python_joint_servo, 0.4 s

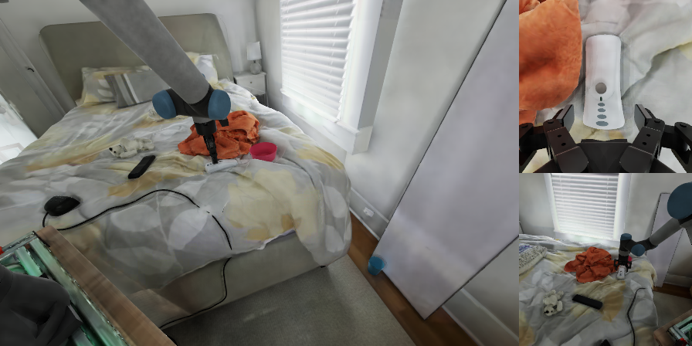R joints -175 -49 102 -143 -90 43, 600 186 50, 0 0 -100, -61 -79 0, 70. Camera 126 -375 452, 66 48 -58, 53 -84 -8
arm.servo_j([-3.056, -0.852, 1.779, -2.498, -1.569, 0.745])
arm.gripper.move(0.070)

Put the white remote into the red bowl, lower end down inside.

arm.servo_j([-3.052, -0.810, 1.781, -2.541, -1.569, 0.748])
